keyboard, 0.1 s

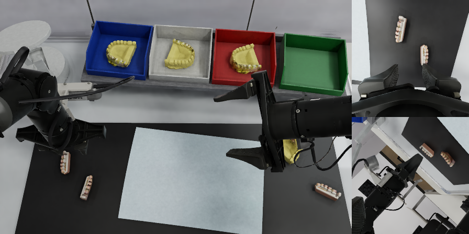R 82 551 284, -83 52 18, 23 64 -73, 92. L -222 685 304, 3 100 -1, -100 3 -2, 43. Camera 770, -1 88 48, 100 1 0

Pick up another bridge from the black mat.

R> a1 s1 x1 L> a4 s1 q1 x1
